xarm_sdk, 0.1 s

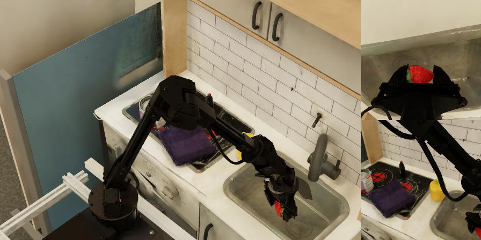R 282 -212 57, 25 -4 -97, 19 98 1, 40. Camera -429 -626 1103, 50 51 -70, 71 -70 0
arm.set_servo_cartesian([281.6, -212.5, 57.5, 179.4, 14.7, 168.7])
arm.set_gripper_position(665)

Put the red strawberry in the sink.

arm.set_servo_cartesian([285.5, -215.3, 39.4, 179.6, 14.6, 168.5])
arm.set_gripper_position(0)
